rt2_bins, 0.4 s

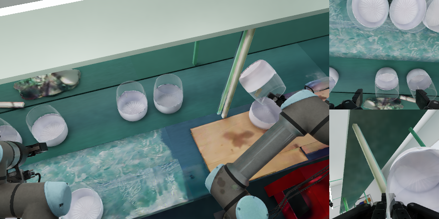R 440 -652 232, 56 74 38, 82 -41 -41, 7. L 379 371 432, 47 1 -88, -3 100 0, 88. Camera -124 72 1239, 53 -18 -82, -33 -95 0

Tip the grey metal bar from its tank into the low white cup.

0 128 128 128 135 117 128 255 128 128 128 128 128 128 0
